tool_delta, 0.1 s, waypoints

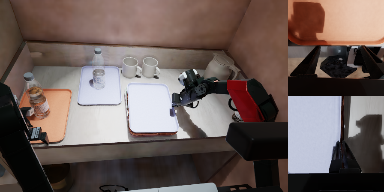R 239 641 591, -30 89 34, 95 29 10, 2. L -337 701 369, -1 99 12, 99 0 15, 89. Camera 719, 10 71 70, 99 -14 0

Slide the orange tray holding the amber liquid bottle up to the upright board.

R500500500499501499498 L523503502500502502501
